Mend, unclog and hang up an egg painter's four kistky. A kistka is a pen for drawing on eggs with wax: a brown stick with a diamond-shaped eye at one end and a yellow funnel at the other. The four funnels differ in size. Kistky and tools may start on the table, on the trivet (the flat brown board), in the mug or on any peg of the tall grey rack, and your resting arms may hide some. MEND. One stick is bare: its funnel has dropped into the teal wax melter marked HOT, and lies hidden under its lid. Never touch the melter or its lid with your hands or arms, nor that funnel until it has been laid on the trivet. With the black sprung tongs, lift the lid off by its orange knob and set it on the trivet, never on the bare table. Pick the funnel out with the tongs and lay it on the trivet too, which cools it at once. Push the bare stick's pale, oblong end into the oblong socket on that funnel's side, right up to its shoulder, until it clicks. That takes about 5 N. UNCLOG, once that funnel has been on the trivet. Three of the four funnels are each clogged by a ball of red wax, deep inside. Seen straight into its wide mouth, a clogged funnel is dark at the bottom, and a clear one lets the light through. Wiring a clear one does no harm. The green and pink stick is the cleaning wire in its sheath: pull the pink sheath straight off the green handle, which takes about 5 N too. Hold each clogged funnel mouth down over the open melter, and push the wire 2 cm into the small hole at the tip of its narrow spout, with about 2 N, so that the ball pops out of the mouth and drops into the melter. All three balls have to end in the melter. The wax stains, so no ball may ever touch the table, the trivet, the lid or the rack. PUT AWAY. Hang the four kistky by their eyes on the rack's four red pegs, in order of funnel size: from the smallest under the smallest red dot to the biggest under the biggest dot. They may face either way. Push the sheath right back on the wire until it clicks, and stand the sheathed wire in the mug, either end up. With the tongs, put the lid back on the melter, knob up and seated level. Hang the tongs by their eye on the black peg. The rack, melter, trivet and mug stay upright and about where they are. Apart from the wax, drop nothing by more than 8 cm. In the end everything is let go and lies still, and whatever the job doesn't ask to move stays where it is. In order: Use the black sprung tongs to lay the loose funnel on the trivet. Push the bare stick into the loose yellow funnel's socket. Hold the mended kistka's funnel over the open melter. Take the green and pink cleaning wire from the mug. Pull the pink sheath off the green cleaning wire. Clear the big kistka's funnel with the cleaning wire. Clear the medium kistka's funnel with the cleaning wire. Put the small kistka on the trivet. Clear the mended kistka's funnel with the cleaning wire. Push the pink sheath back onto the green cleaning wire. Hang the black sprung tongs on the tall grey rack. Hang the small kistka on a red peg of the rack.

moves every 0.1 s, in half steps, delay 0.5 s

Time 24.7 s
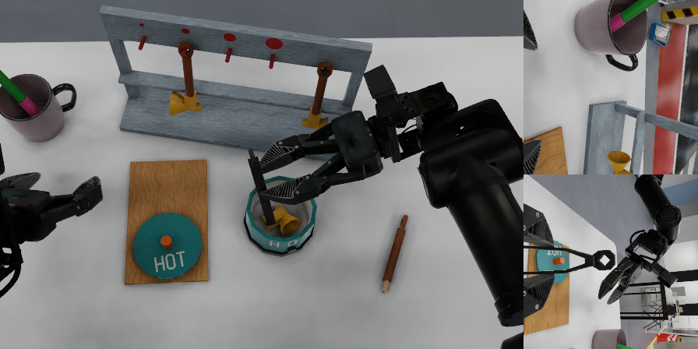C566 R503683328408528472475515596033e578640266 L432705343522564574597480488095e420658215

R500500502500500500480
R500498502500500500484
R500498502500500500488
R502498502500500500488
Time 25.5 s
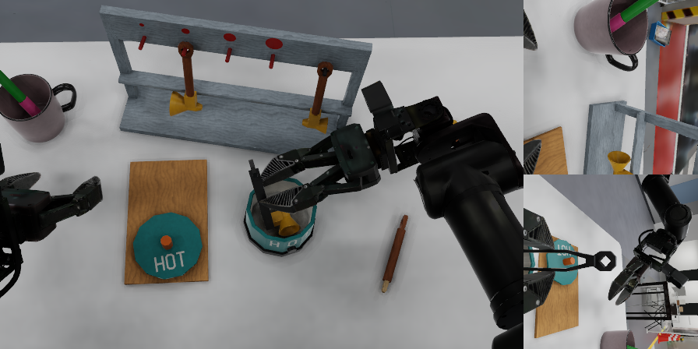C566 R504689328409529472475515596025e576639267 L432705343522564574597480488095e420658215

R504452500e545490492
R504442502e548484493
R504446498
R500450500
R502456500
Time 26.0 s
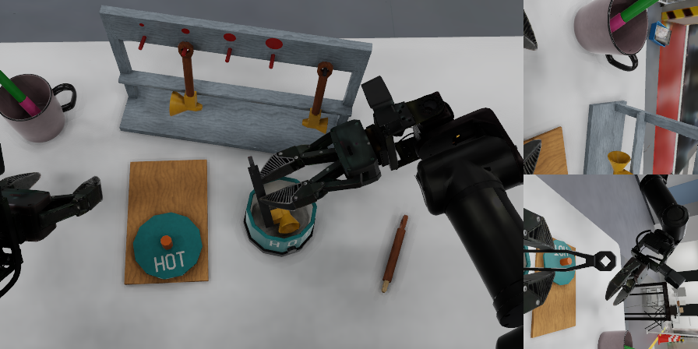C566 R504685328409529471475516595025e579639267 L432705343522564574597480488095e420658215

R502474502
R502490504
hold
hold
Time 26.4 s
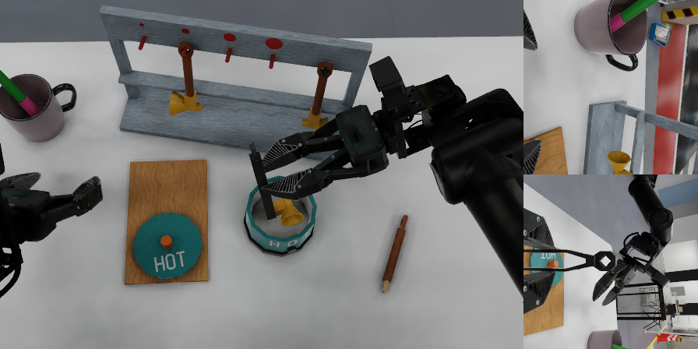C566 R504674327409529471475516595025e585637265 L432705343522564574597480488095e420658215

hold
hold
R489496509502508500490
R477494516502518500490
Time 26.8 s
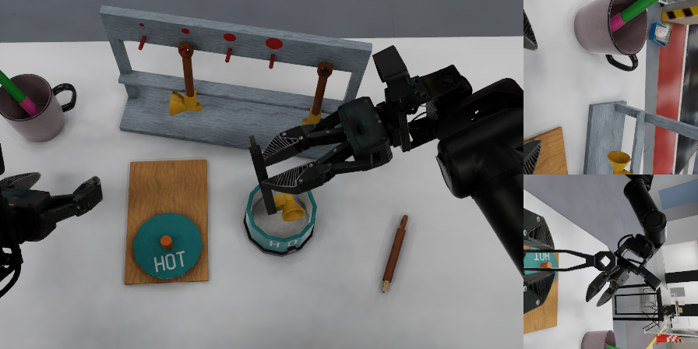C566 R504671328408529473476515596025e588637264 L432705343522564574597480488095e420658215

R460492522500528500490
R451492529500536500490
R444490526500536500490
R446494523500538500490
R446502521500538500490
R445508517500536500490
R443514516498536502490
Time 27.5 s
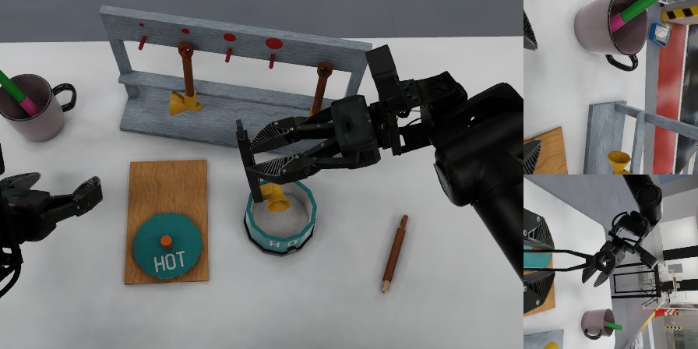C566 R495669335405530494499514599025e589639260 L432705343522564574597480488095e420658215

R443516518498538502490
R439526516496538500490
R437528518498536500490
R435534516498534500490
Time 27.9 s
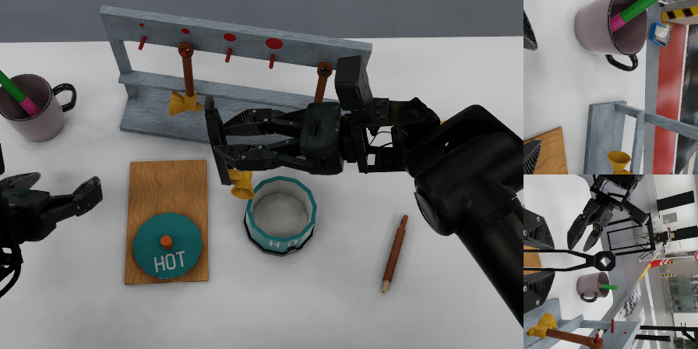C566 R485670342407531522527514595025e587645253 L432705343522564574597480488095e420658215

R435540514498534498490e423532473
R452532507498522500490
R458534504498518500490
R464544518500524498490
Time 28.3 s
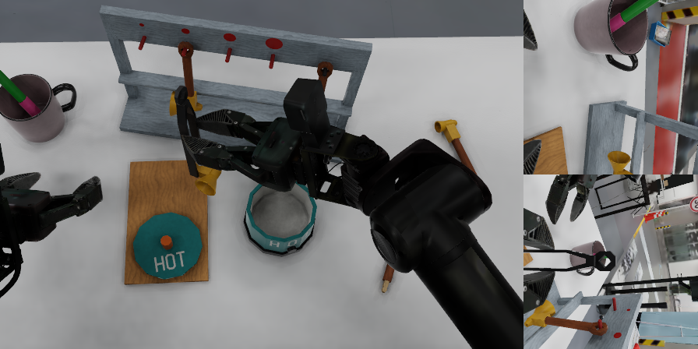C566 R476675347416531544550514585025e579651248 L432705343522564574597480488095e420658215

R464550502498514500490e472502503
R481550494e501496510
R502540500
R500526500
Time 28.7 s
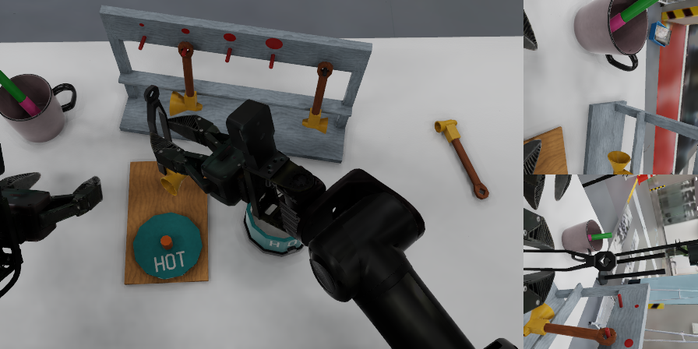C566 R467681351427532560567513573025e567656245 L432705343522564574597480488095e420658215

R498512498500500498514
R498504498500500500506e507496507
R496498498e509496507
hold
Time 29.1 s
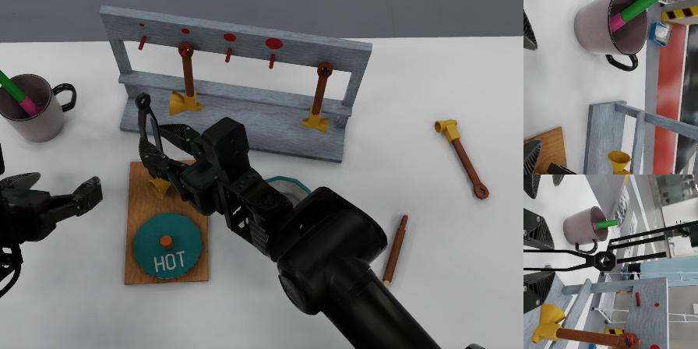C566 R463690352431533565571514569025e563657245 L432705343522564574597480488095e420658215

hold
hold
R502484500
R502468500
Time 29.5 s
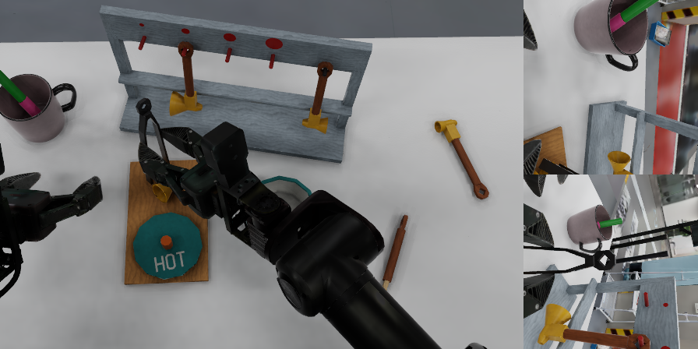C566 R462691352431532565571514569032e564656246 L432705343522564574597480488095e420658215

R500446502
R500438502
R500458502e520488518
R500482504e515490515
hold
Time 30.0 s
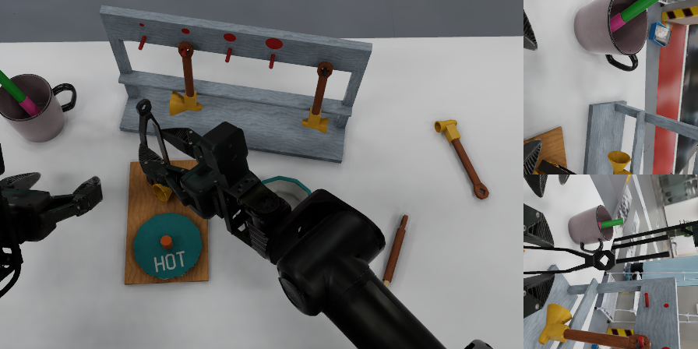C566 R462689351431533564571514569032e565656246 L432705343522564574597480488095e420658215

hold
hold
hold
hold
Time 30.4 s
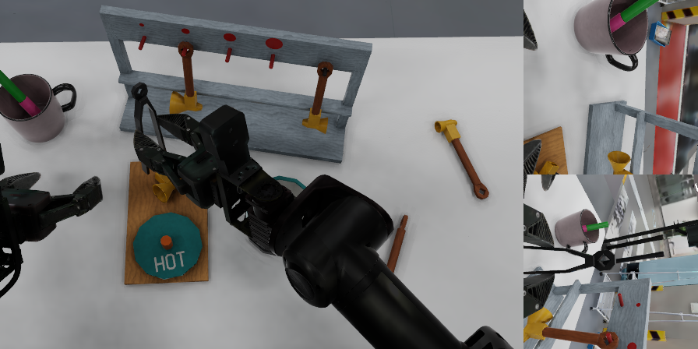C566 R463681352431533565571514569032e567655248 L432705343522564574597480488095e420658215

hold
R522496496495498494500 L504498498492498501495
R541492492491494489500 L510496497484494504495
R562480496489492487500 L514484503482492504487
R570476493487492487500 L518480504480492504488
R576476495487492485500 L517480504478492504492
R546480500493494491500 L513482509490494503500e506494544
R546478500493494491500 L511484507490494503490e508492541
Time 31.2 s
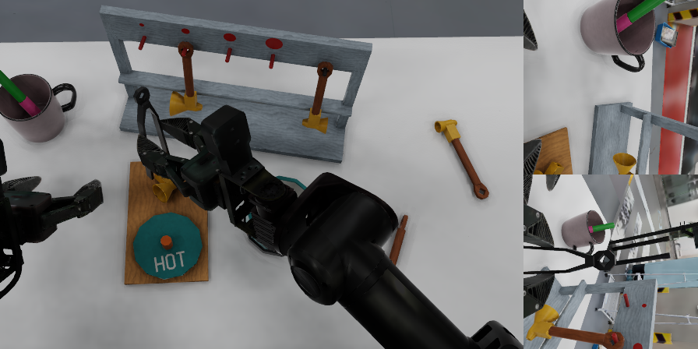C566 R468682350431540560570514570032e572652251 L433706341519571568598481492091e423659220

R557486486487492487500 L505498493478492506490
R576476497487492485500 L520486502478492502492
R544480502493494491500 L505488506486494501500
R546484502493494491500 L500496502484494504489
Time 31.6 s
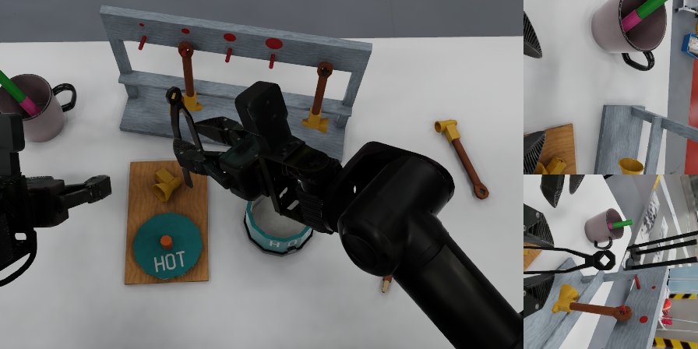C566 R480679348432551553567514573032e581647255 L435704341513579560599484500081e427658231

R557492486489492487500 L512496497478492506490
R576486495488492483500 L516494498476492504492
R574492493490490481500 L520492500476492502488e515476555
R576502493492492479500 L522494500476490504490
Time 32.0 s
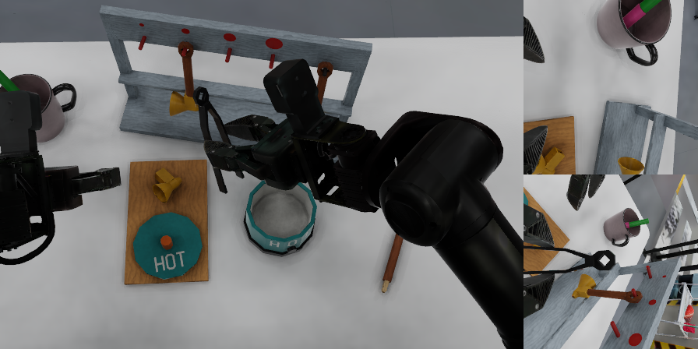C566 R491677346434561544564515575032e587641259 L438702340508587549599486507071e427655240

R573510489492492479500 L522496500478490504493
R569514487494490478500 L528498501482488504492
R571520489496490476500 L512504499483486512494
R573526487496490476500e539446508 L528506499485486508495e449444537
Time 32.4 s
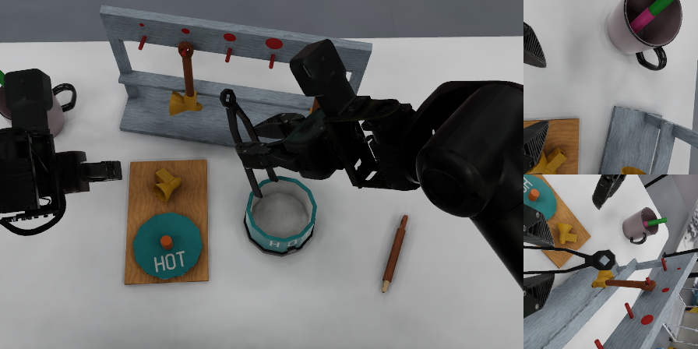C566 R504676343440572534561514578032e593634263 L440701339502594535598492516059e424650249

R543514492499494486500e527460505 L510502501491492507500
R546514494499494486500 L513504505493488509500
R557522486496490480500 L527506507492480505500
R571526487496488476500 L533504511492478505500
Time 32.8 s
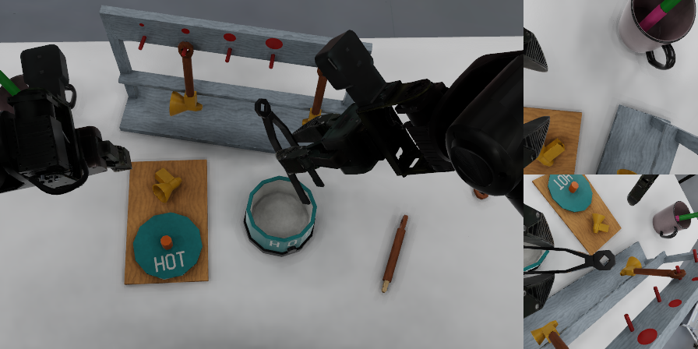C566 R517679341448581527558510581032e598627266 L445700339499597524596495526051e418644255

R541514492497492486500 L517502506496486504500
R543514492499494486500 L515502507497486506494
R557520488496492480500 L525504508494480505494e507466535
R571526485496490476500 L533504513493478507495
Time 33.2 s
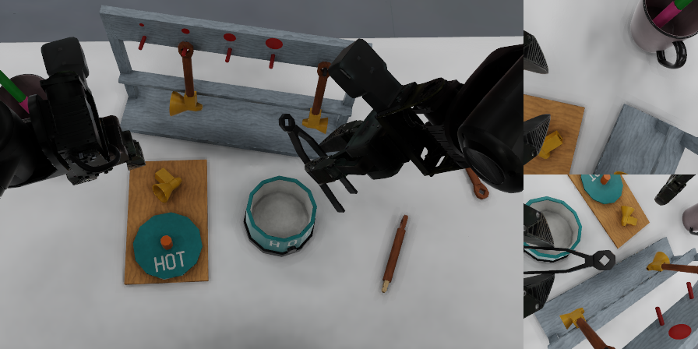C566 R530683338458588522553504585032e604619266 L451701341493598516592500539049e413636260

R541514492497494486500 L517502510497488506500
R543516490497494488500 L521502508496486504500
R555520489494492484500 L525504508492478505500e525468534
R573528487494492478500e512468501 L535502511492478505500
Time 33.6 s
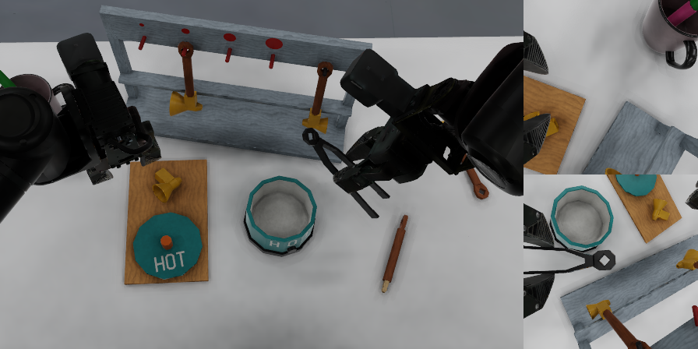C566 R538687337467592518549501587032e607614267 L455702342490599511587503550045e415632265

R544516494497496486500 L517500512496488504500
R546516494495496486500 L515502507496488504495
R557522490492494485500 L517502506496482504495e530476523
R571530487492494483500 L527500509496482504500e541474526
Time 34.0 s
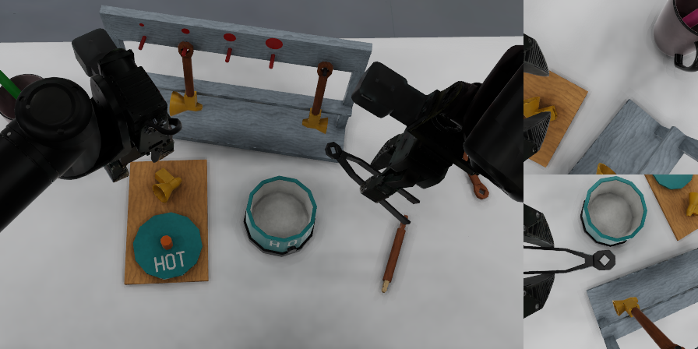C566 R551691334478597513544498590032e609609267 L461703343485599504578509562043e420627272

R545518492495498488500 L513500509498490504500
R545518492495498488500 L505500506
R558522492492494485500
R571530487490494483500 Le495476511
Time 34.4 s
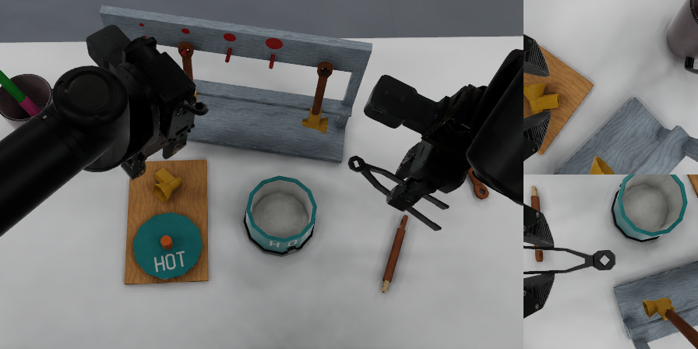C566 R559695333486599509541497591032e610606267 L464703344483599500571512569040e425624276

R545518492495498488500 Le493470513
R543518492495498488500 L490496505
R556522493492494485500
R569530489490494483500
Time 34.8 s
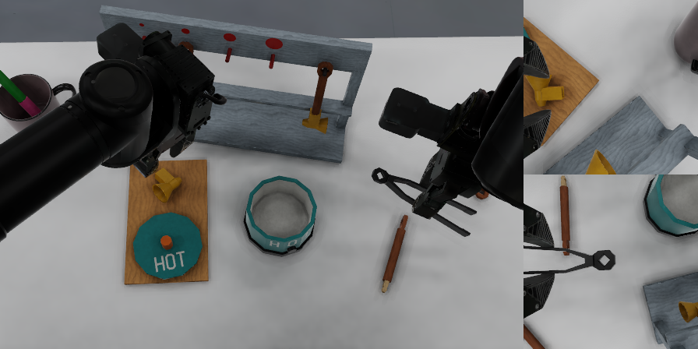C566 R570699331495600504537498593032e611604267 L466703346481598498568514572039e429621279

R541518492495496490500 Le495472511
R537524492495498490500 Le495468513
R548536493495496486500 L490496505
R537530492495498488500
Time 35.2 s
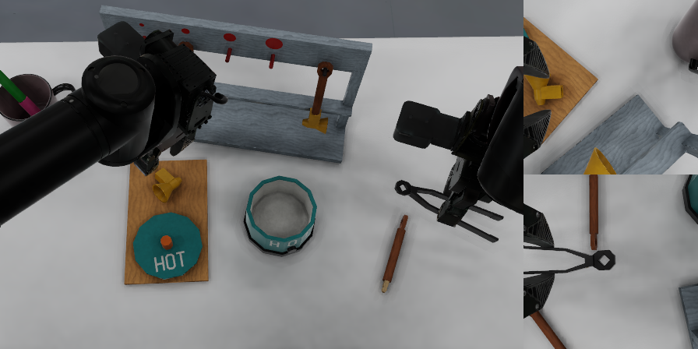C566 R581703329505600500535499594032e611603267 L466703346481598499568514572039e428618280

R513532491
R500538498
R500534496 Le499478508
R496520496 Le501478508
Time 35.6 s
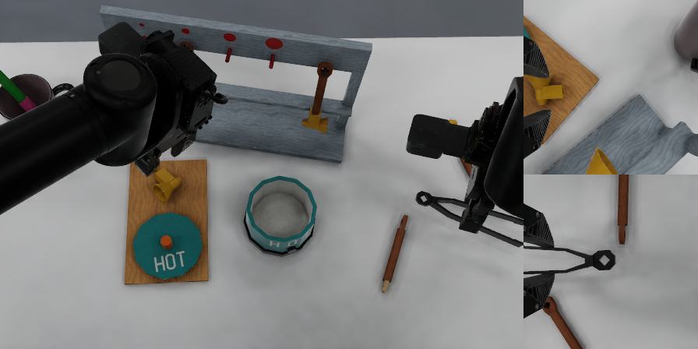C566 R591708328513599497532499595032e610603268 L466703346481598499568514572039e428615281

R496506500500498502521 L494498503
R496502500500498502521
R498500500500500500517
R498500500500500500507
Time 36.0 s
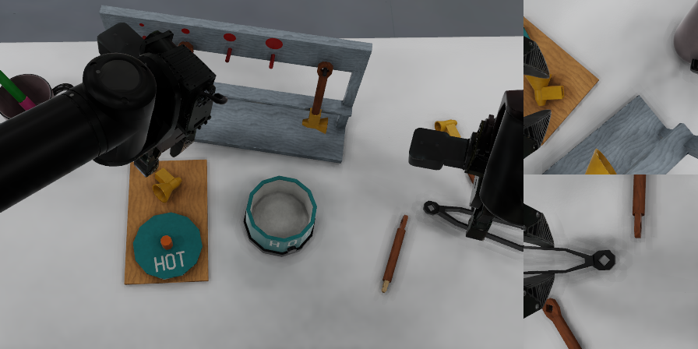C566 R594715327516599495532500595032e609606268 L467704345483598498568513572039e428614281

hold
hold
hold
hold
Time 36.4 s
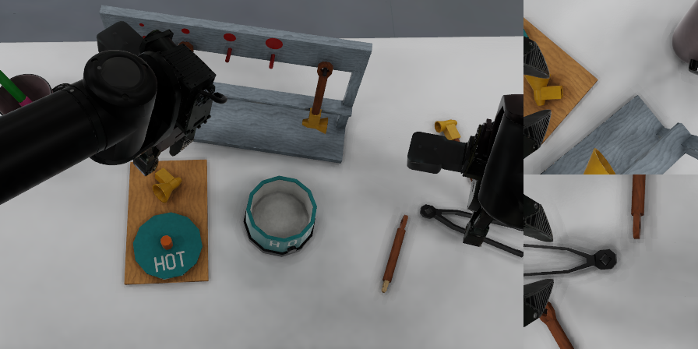C566 R593716327515599495532500595052e608607268 L466703346481598499568514572039e428612282

R496486500
R494470501
R494448505
R494436503502502504500e521480486
